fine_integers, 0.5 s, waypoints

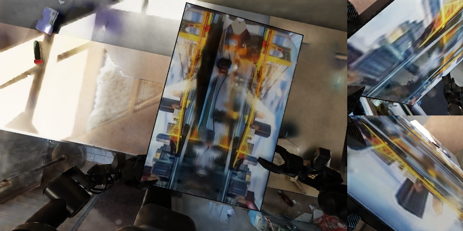R 282 -348 114, 7 86 -50, 69 -40 -60, 95. L 38 70 114, 20 -85 -49, -62 -50 61, 94. Camera 285 99 785, 2 -3 -100, 34 -94 3
28242,-34759,11442,-20005,-7663,-5285,9511,3800,6955,11419,20590,-6000,6216,9421

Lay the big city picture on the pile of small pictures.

28201,-35572,9785,-20001,-7592,-5221,8388,4483,6067,9920,20540,-6103,6254,8314
